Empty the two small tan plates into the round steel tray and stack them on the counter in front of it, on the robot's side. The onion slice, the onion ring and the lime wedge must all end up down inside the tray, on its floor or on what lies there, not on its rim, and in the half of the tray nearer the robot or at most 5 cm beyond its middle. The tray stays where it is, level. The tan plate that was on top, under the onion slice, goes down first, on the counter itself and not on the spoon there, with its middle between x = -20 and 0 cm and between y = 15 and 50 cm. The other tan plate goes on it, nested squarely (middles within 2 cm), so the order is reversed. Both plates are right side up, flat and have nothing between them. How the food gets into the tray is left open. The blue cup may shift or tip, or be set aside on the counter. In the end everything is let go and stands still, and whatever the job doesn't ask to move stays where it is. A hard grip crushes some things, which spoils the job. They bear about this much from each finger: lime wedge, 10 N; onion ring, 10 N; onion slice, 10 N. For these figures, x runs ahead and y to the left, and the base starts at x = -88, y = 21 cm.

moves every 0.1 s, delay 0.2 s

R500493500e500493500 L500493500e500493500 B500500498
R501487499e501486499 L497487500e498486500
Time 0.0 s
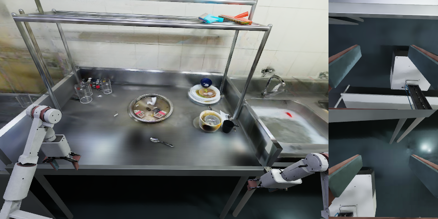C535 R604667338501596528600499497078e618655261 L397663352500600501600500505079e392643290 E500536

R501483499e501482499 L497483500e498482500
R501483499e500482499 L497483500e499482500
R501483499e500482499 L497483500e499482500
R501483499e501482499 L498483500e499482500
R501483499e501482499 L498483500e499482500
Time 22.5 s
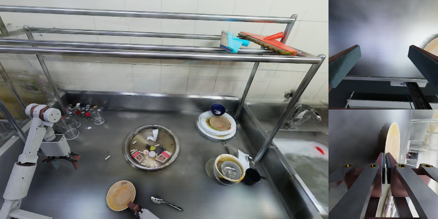C535 R463692336431539562467408521003e601658254 L394660357500600501600500503079e388640296 E500536

R500502500e495502488
R500502500e494502486
R500503499
R500503500
R500502500
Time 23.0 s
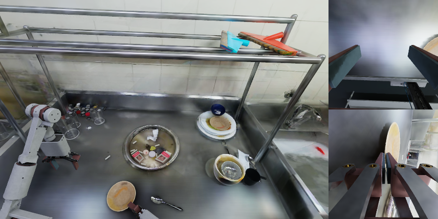C535 R463693336431539562467408521003e599659250 L394660357500600501600500503079e388640296 E500536

R500502500
R500503500e495501490
R500503499e495501489
R500500500
R500500500
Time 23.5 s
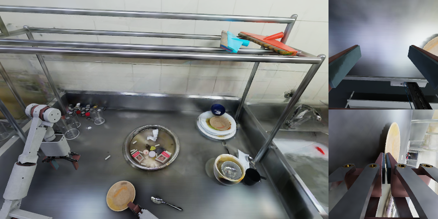C535 R463693336431538562467408520003e598659249 L394660357500600501600500503079e388640296 E500536

hold
hold
R500499500500500500514
R499498501500500500507
R501497499
R502497497
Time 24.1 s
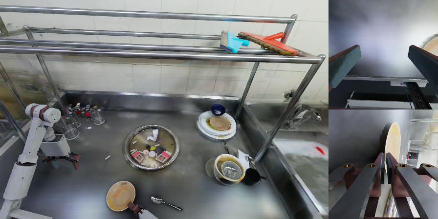C535 R463694336431538562467408521007e598659248 L394660357500600501600500503079e388640296 E500536

R506494494
R510490491
R514481490500500500513e512499486
R516473491500500500513e513498487
R519467499499501500511
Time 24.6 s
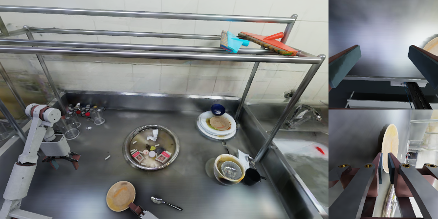C535 R465691334431538562467408521009e600659246 L394660357500600501600500503079e388640296 E500536

R522464506499502500500
R529469517498505499500
R535474528497507498500
R540479537496509498500
R543484541495510498500
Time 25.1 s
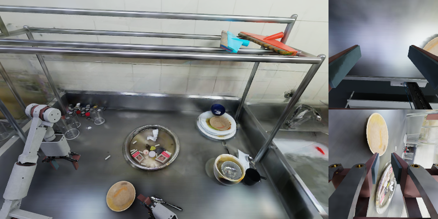C535 R478675336435542564467409526022e608658245 L394660357500600501600500503079e388640296 E500536

R545485543494511498500
R544485543495511498500
R546484543495510498500
R545485542495510498500
R545486543495511498500
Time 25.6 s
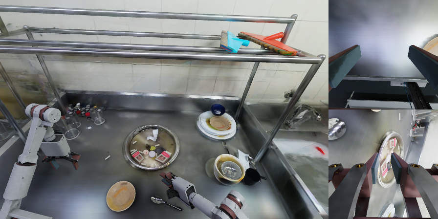C535 R502667357450552569469414542022e610656255 L394660357500600501600500503079e388640296 E500536

R545486543495511498500
R546485544495511497500
R546485543495510497500
R546486543495510498500
R546489542495511498500
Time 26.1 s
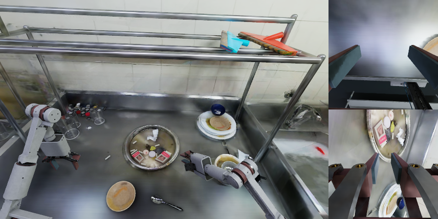C535 R527661379467561572475421556022e612652270 L394660357500600501600500503079e388640296 E500536

R545491541494510498500
R547493542493509498500e507480534
R548495542493509499500e509478533
R549497541492509499500
R550500539492508498500
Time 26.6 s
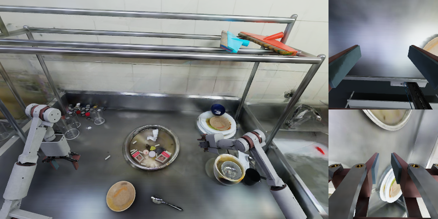C535 R549657399481570569483429568022e613644286 L394660357500600501600500503079e388640296 E500536

R549502539492507499500
R550505538491508499500
R550505538491508499500
R546505537492507499500
R544507536492507499500
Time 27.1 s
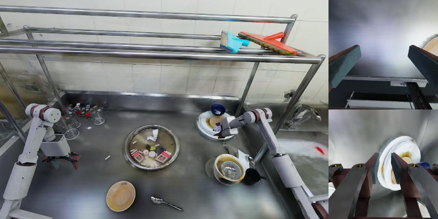C535 R578660422493582557493443582022e616631303 L394660357500600501600500503079e388640296 E500536

R533511532494505499500
R522514528496504500500
R512518522498502500500e484487514
R504518517e483493509
R498514511
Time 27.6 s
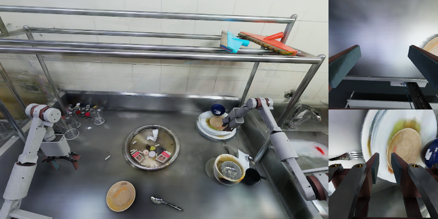C535 R597667438500588547500453588022e613617316 L394660357500600501600500503079e388640296 E500536

R499510506
R500503503
hold
hold
hold
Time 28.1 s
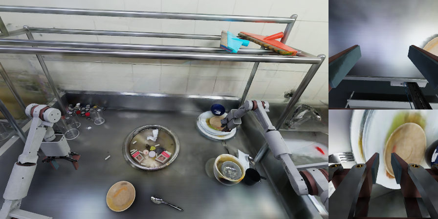C535 R597672443499588547501453588022e609615319 L394660357500600501600500503079e388640296 E500536

R499503504
R499507508
R500506509
R500504508
R500501507501500500500
R499500507503500500500
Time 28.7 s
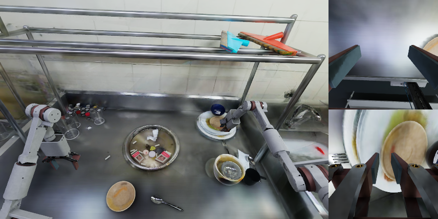C535 R597675446499588547501453588022e607614320 L394660357500600501600500503079e388640296 E500536

R500499505510500500500
R500499502516500500500e506541468
R501501499517500500500e505543463
R500503498517501501500
R501503498517500500492
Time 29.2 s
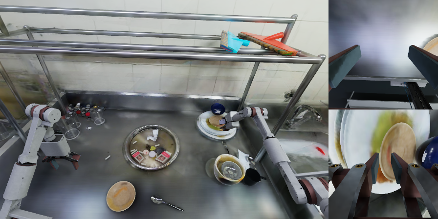C535 R597673450500578563500437578022e608622313 L394660357500600501600500503079e388640296 E500536

R500503497517500500492
R501504496514500500487
R500506497510500500492
R501504498505500500489
R500502498500500500494
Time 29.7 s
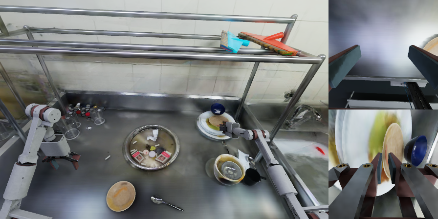C535 R597673450500555583501417555009e611638296 L394660357500600501600500503079e388640296 E500536

R500498495
R500495492
R500497495
R501495491
R500490486
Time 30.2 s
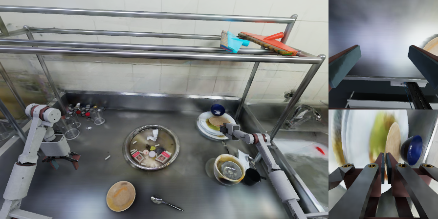C535 R597672448500553585501415553004e612640293 L394660357500600501600500503079e388640296 E500536

R501485486
R501481488
R501488493
R500497498
hold
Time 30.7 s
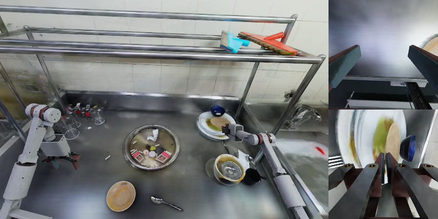C535 R597668441500554584501416554004e614642289 L394660357500600501600500503079e388640296 E500536

hold
hold
R495497495502499501497
R489493490504497501497
R478490479505495501497
R468487470507493502497
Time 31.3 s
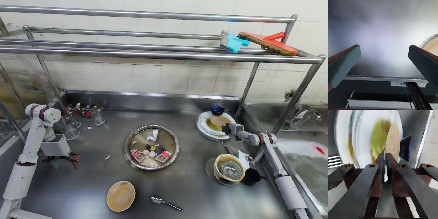C535 R596665440499551586501414551003e615643286 L394660357500600501600500503079e388640296 E500536

R459489463506491502497
R455491460504490501497
R451494459502490501497
R451497459500490500497
R451498460500490500497
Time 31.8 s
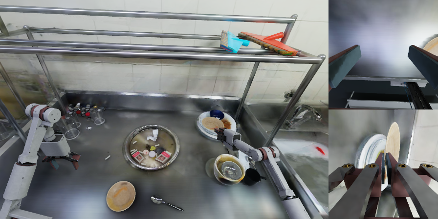C535 R576658423484542589496409542003e617649272 L394660357500600501600500503079e388640296 E500536

R451498460500490500497
R450499460500489500497e504503485
R451499461500490500497e503502488
R451502460500490499497
R450503460500490499497
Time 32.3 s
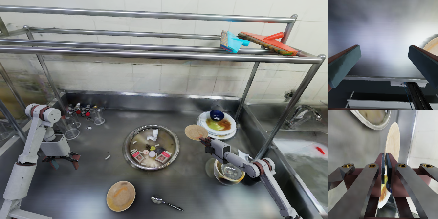C535 R550657402467542585488409541003e617653262 L394660357500600501600500503079e388640296 E500536

R451506461500491499497
R449507460500490499497
R450509461501491499497
R450510461501491499497
R449513461500491499497e488504489
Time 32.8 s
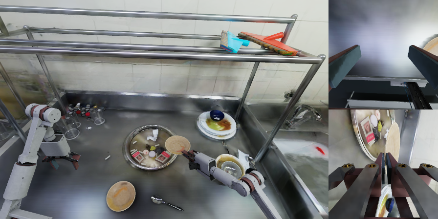C535 R526659383455543578480410538003e614655256 L394660357500600501600500503079e388640296 E500536

R450514462501492499497
R449515461501491498497
R449515460501491498497
R450514461501491499497
R450516461500491499497e484503495
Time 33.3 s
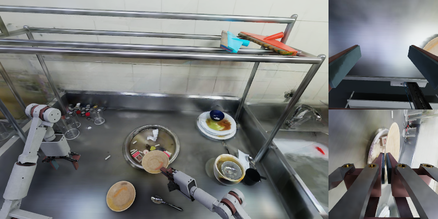C535 R499666363444542571472409532003e607658249 L394660357500600501600500503079e388640296 E500536

R453517464500492499497
R456518466501493499497
R464522472501495499497
R472526478500496499497
R479527484
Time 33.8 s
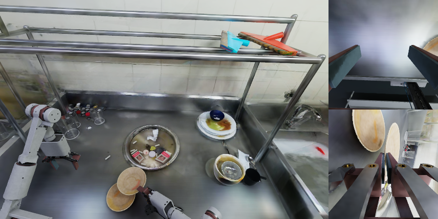C535 R472676343434542562465410525003e597660244 L394660357500600501600500503079e388640296 E500536

R485526488
R490519492
R493513494
R497506497
hold
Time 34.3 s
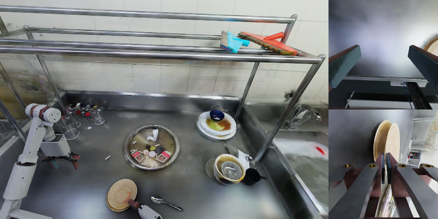C535 R463688337433543561464410524003e592660240 L394660357500600501600500503079e388640296 E500536

hold
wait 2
R499501500
R498502499
R499502499
R499501499
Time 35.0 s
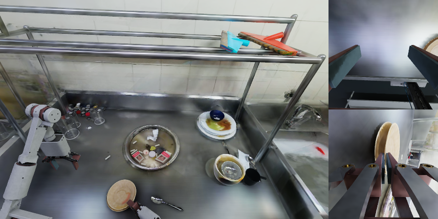C535 R462689336433543561464410524003e591660240 L394660357500600501600500503079e388640296 E500536

hold
R500501500
R500502500
R500503500
R500503500
R500503500
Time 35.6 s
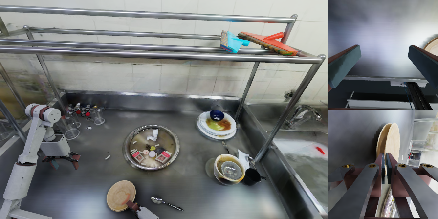C535 R462690336433543561464410524003e590660239 L394660357500600501600500503079e388640296 E500536

R500502500
hold
R500502500
R500502500
R500500500
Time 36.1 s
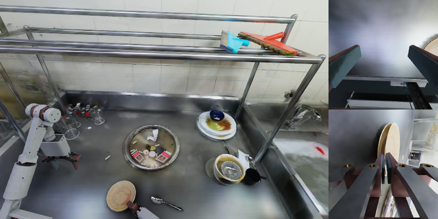C535 R462691336433542561464410524003e590660239 L394660357500600501600500503079e388640296 E500536

hold
hold
hold
R499499500496500495514
R499498501491501489507
R500494500493501492500
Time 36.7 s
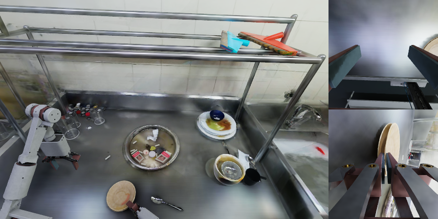C535 R462691336434544560463411525004e590660240 L394660357500600501600500503079e388640296 E500536

R500491499496500496500
R505491495496500495504
R509487492495501494500
R513479487496501496531
R517471484498500497530
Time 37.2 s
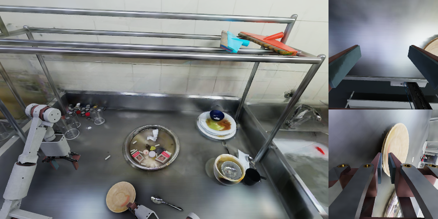C535 R464690333442561554450421536012e583660242 L394660357500600501600500503079e388640296 E500536

R519471482499500499527
R519471482500500500511
R515480486500500500506
R509486492
R504493497
